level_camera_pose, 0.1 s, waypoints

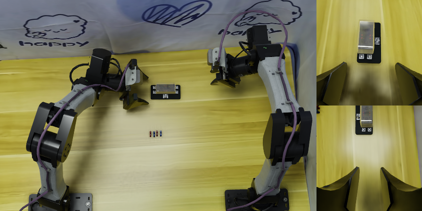R 173 1224 403, -80 60 0, 0 0 100, 35. L -42 1297 384, 94 35 1, 3 -4 -100, 85. Camera 1338, 0 97 25, 100 0 0
R543806351420560500500500600035 L489824346594535501503496400085

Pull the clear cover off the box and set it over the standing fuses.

R543806351420560501500500600036 L491822347595531500500500400086
